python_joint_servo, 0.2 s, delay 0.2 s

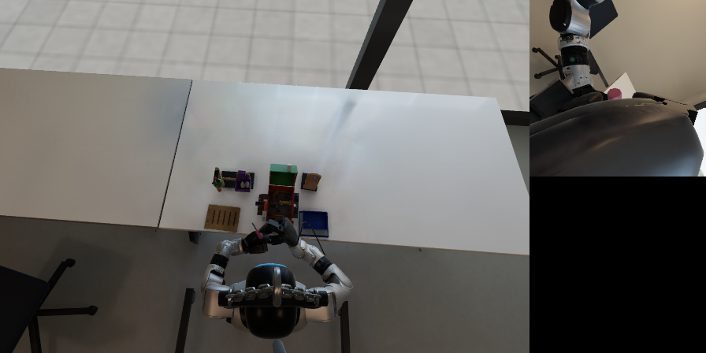R joints -18 -35 45 0 -16 -38 -35, 216 30 200, -19 98 -4, 47 13 88, 32, tips -30 62 135, -29 98 127, -56 38 53. L joints -15 18 -20 23 -75 54 -58, 221 39 187, 21 -3 98, 45 -88 -13, 12, tips 28 73 126, 28 92 123, 58 42 50. Camera 26 15 1137, 40 1 -92, 3 -100 0
right.servo_j([-0.315, -0.616, 0.784, -0.008, -0.271, -0.671, -0.613])
right.gripper.move(0.032)
right.move_thumb(-0.030, 0.062, 0.135)
right.move_index(-0.029, 0.098, 0.127)
right.move_middle(-0.056, 0.038, 0.053)
left.servo_j([-0.260, 0.311, -0.357, 0.403, -1.317, 0.941, -1.009])
left.gripper.move(0.012)
left.move_thumb(0.028, 0.073, 0.126)
left.move_index(0.028, 0.092, 0.123)
left.move_middle(0.058, 0.042, 0.050)

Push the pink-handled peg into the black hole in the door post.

right.servo_j([-0.315, -0.612, 0.787, -0.008, -0.281, -0.665, -0.609])
right.gripper.move(0.000)
right.move_thumb(-0.029, 0.072, 0.132)
right.move_index(-0.027, 0.091, 0.124)
right.move_middle(-0.056, 0.039, 0.053)
left.servo_j([-0.260, 0.311, -0.357, 0.403, -1.320, 0.941, -1.011])
left.gripper.move(0.000)
